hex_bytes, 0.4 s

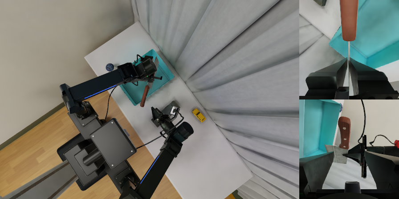R 27 716 10, -56 30 77, -39 -92 8, 55. L 5 759 192, 34 93 16, -92 29 26, 2. Camera 1003, 0 100 9, 100 0 0

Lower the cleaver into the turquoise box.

95986849EBA84865453AF86D9D38FB5F8888A23FFF
